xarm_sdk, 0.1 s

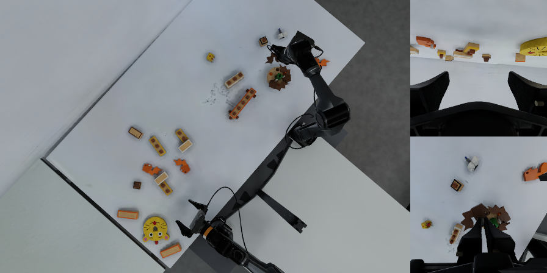R 297 -446 138, 12 -6 -99, -97 -24 -10, 5. L 170 319 91, 88 12 -46, -18 98 -7, 100. Camera 284 52 1340, 3 -3 -100, -75 -66 0
right.set_servo_cartesian([296.7, -445.6, 138.3, -174.0, -5.2, -76.9])
right.set_gripper_position(47)
left.set_servo_cartesian([169.9, 319.1, 91.1, -170.8, 62.5, -161.6])
left.set_gripper_position(850)

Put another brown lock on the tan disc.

right.set_servo_cartesian([302.8, -428.4, 146.3, -175.4, -6.3, -64.2])
right.set_gripper_position(0)
left.set_servo_cartesian([170.0, 318.9, 91.2, -170.8, 62.5, -161.6])
